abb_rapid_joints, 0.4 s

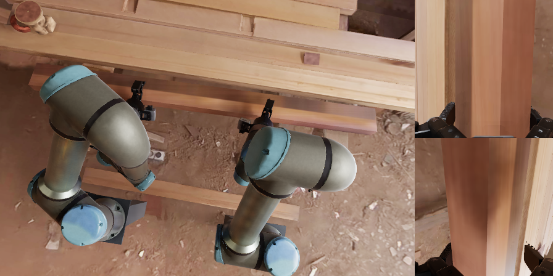R joints 88 -54 143 -229 -104 86, 517 -250 800, 74 -27 -62, 66 5 75, 88. L joints 58 -51 150 -233 -67 -115, 505 263 771, 74 -1 -67, -67 -6 -74, 88. Camera 144 22 1863, 20 -4 -98, 16 -98 8
T_ROB_R: MoveAbsJ [88.1,-54.4,143.3,-229.2,-104.3,86.1], vmax, fine, tool0;
T_ROB_R: g_MoveTo 87.6;
T_ROB_L: MoveAbsJ [57.8,-50.8,149.7,-233.3,-67.1,-115.3], vmax, fine, tool0;
T_ROB_L: g_MoveTo 87.6;

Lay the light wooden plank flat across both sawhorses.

T_ROB_R: MoveAbsJ [88.2,-54.4,142.0,-227.7,-104.2,86.2], vmax, fine, tool0;
T_ROB_L: MoveAbsJ [58.7,-50.8,148.4,-231.8,-67.9,-114.4], vmax, fine, tool0;
T_ROB_L: g_MoveTo 87.4;
